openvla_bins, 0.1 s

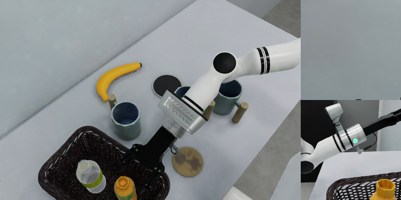R -41 177 572, -63 77 3, -71 -60 37, 61. L -302 210 420, -75 -66 -3, 63 -73 29, 62. Camera 709, 0 -54 -84

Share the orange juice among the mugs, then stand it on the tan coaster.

126 131 129 128 128 128 255 128 128 128 128 128 128 255
